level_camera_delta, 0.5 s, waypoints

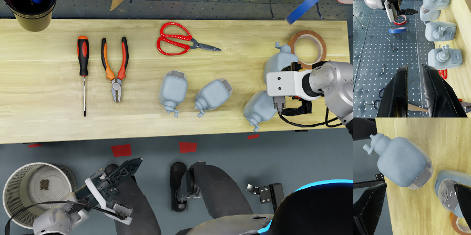R 380 759 134, -16 99 -3, -3 3 100, 74. L 54 733 -18, 81 1 59, -1 100 -1, 15. Camera 876, 18 98 10, 98 -18 0

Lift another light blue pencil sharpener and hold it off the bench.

R487492485506429488501 L500500500500500500501
